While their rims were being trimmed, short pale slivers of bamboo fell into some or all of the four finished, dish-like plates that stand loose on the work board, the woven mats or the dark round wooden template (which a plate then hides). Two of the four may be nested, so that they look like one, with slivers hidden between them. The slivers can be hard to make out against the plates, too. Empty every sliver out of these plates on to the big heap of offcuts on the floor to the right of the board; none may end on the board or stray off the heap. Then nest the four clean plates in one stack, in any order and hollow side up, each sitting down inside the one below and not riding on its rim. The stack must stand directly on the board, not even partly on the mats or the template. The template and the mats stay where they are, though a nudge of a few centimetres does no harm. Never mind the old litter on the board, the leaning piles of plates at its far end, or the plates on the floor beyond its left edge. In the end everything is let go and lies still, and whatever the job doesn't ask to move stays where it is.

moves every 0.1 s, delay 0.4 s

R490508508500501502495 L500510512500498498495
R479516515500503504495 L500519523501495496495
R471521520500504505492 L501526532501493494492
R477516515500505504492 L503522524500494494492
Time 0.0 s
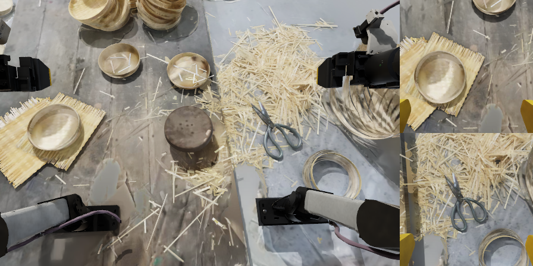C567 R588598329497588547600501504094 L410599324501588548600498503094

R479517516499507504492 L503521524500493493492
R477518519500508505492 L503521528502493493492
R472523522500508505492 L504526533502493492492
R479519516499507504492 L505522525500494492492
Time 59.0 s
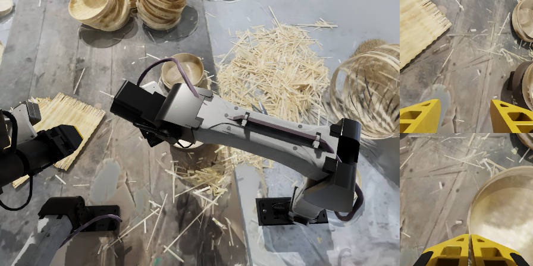C567 R480628312477589540586500550000 L429621299515576563586459529041

hold
hold
hold
R498515500
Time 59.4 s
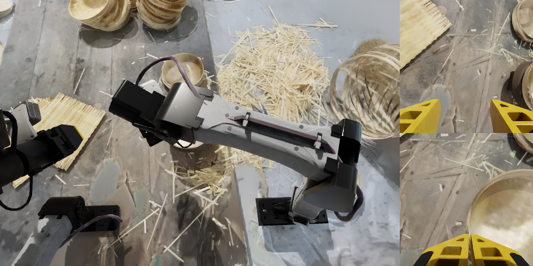C567 R480627312477588541586499550000 L429621299515576563586459529041

R497530501
R499545501
R505540498499500497500
R506532498499500497500
R504528499
R505525499
R506524498499500497500
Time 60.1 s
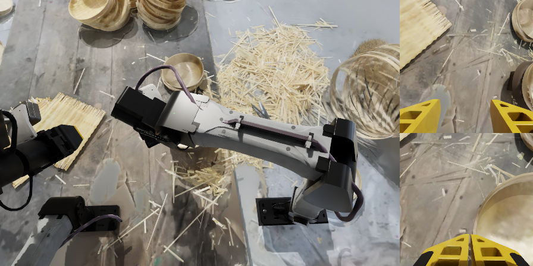C567 R478633313474587542586501550000 L429621299515576563586459529041

R506519498499500497500
R505515499499500497500
R505513499
R504512499
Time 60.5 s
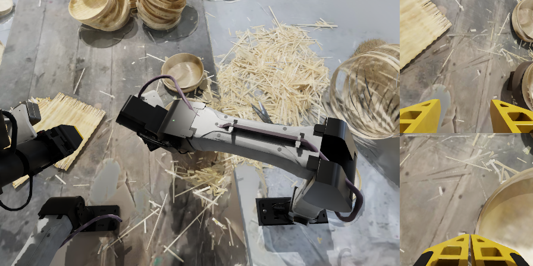C567 R478639313474587542586502550000 L429621299515576563586459529041

R504512499
R504512499
R504510499
R503507499
R499491501501500503500
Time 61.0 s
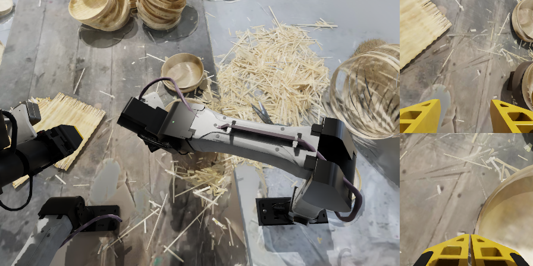C567 R478641313475587542587501550000 L429621299515576563586459529041

R495478502502500506500
R498465502502500505505
R501453502501500505505
R508451506500500507515
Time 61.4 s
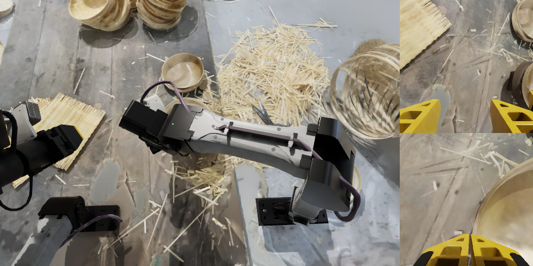C567 R479643312476588541587500550000 L429621299515576563586459529041

R514455511499500510515
R526463517496499512532
R535472520494498513525
R538480519492497513512
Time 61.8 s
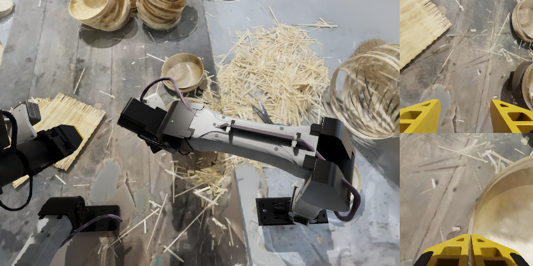C567 R480640312478589541586499550004 L429621299515576563586459529041

R525485510493495510500
R522485508493494511500
R525486510493493512500
R532484513493494514500
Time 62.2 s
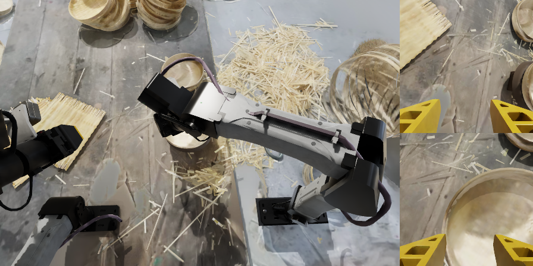C567 R489632319471587540588508547039 L429621299515576563586459529041

R523482509495494512500
R519482506495493512500
R517484504495492512500
R520486506495493511500
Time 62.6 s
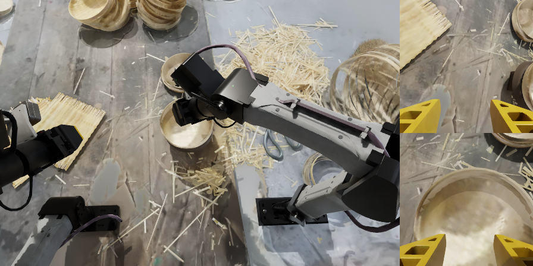C567 R500632325465587533587518546039 L429621299515576563586459529041

R516484504496494511500
R512484500497494510500
R510485497497494509500
R507486496498495507500
